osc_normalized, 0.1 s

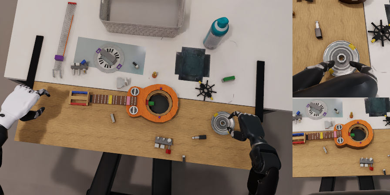R 443 -335 54, 5 50 -86, 100 -1 6, 30, tips -16 93 168, -16 147 178, -33 104 137, -39 104 115, -53 104 115. L 406 331 174, 5 -52 -85, 91 -33 25, 42, tips 42 103 149, 42 169 146, 50 116 106, 63 116 91, 86 113 82. Camera 297 -33 1038, 20 3 -98, 14 -99 0

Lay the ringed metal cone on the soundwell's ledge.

[0.004, -0.004, -0.015, 0.000, -0.006, -0.002, -0.09, 0.000, 0.000, 0.000, 0.000, 0.000, 0.000, 0.000, 0.000, 0.000, 0.000, 0.000, 0.000, 0.000, 0.000, 0.000, 0.000, 0.000, 0.000, 0.000, 0.000, 0.000, -0.51, 0.000, 0.000, 0.000, 0.000, 0.000, 0.000, 0.000, 0.000, 0.000, 0.000, 0.000, 0.000, 0.000, 0.000, 0.000]
